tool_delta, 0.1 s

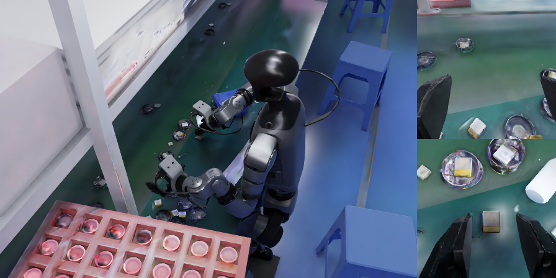R -32 1000 1064, -51 78 38, 60 0 80, 40. L -159 916 770, -76 32 57, 58 -8 81, 80. Camera 1047, 0 70 71, 100 0 0

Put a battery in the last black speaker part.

R495501505500500500499 L500500500500500500500
